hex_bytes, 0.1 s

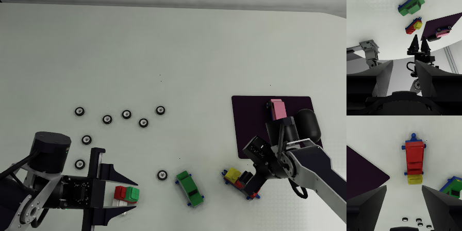R 202 806 263, -26 93 24, -68 1 -74, 61. L -78 645 155, 79 60 10, 5 -23 97, 39. Camera 885, 1 89 46, 100 -1 0

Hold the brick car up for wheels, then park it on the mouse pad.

80F81E8017F87FC7E34F68008008008008008008F0
